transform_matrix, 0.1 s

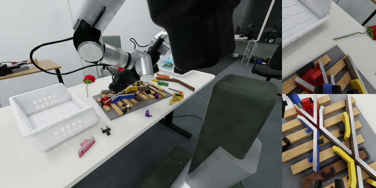R 278 -15 127, 33 51 -80, 84 -54 1, 17. L 299 153 131, 76 33 -55, 58 -73 36, 12. Camera -295 509 447, 62 -62 -48, -70 -71 0
right matrix: 0.429 0.840 0.331 0.278 0.672 -0.542 0.505 -0.015 0.604 0.006 -0.797 0.127; gripper: 0.017
left matrix: 0.281 0.580 0.765 0.299 0.599 -0.729 0.333 0.153 0.750 0.364 -0.552 0.131; gripper: 0.012

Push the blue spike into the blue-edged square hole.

right gripper: 0.016
left matrix: 0.313 0.537 0.784 0.293 0.535 -0.781 0.321 0.145 0.785 0.319 -0.531 0.126; gripper: 0.000
